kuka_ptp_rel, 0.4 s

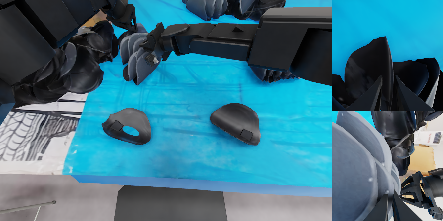R joints -73 13 97 -66 16 7 -10, 687 109 110, 38 84 -40, 15 37 92, 5. L joints 75 -16 -74 29 81 -21 -58, 805 158 100, 32 -37 -87, -52 -84 16, 20. Torso joints 100. Base. Camera 217 25 451, 50 0 -86, 0 -100 0

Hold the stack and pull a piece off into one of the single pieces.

R: PTP_REL {A1 -0.01, A2 0.08, A3 0.00, A4 -0.24, A5 -0.02, A6 0.04, A7 0.15}
R: GRIP(6.4)
L: PTP_REL {A1 -0.14, A2 1.77, A3 -0.30, A4 -3.78, A5 -0.41, A6 -2.12, A7 1.20}
L: GRIP(20.8)
